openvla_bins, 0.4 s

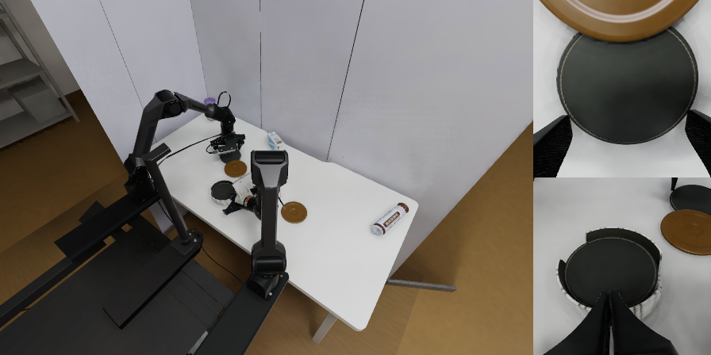R -143 77 1065, -63 -13 77, 70 -53 48, 0. L -186 -137 1286, -8 53 85, -94 23 -24, 95. Camera 890, 0 -67 -74

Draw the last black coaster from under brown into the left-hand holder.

128 128 128 128 128 128 0 123 113 117 128 128 129 204
